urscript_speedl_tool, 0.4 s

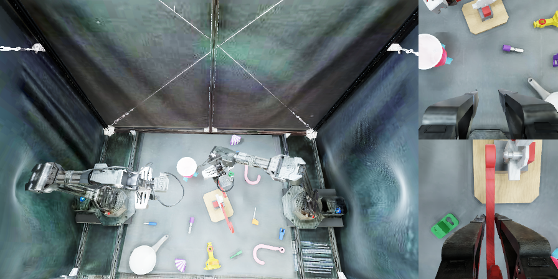R 66 1155 324, 12 92 -37, -93 -2 -36, 9. L -192 940 218, 39 92 0, -1 0 -100, 23. Camera 1240, 1 90 44, 100 -1 0

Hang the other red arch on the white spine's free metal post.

speedl(in_tool([0.002, 0.002, 0.001, 0.00, 0.00, 0.00]), a=5) # right
rq_move(255) # right
speedl(in_tool([0.000, 0.000, 0.000, 0.00, 0.00, 0.00]), a=5) # left
rq_move(159) # left
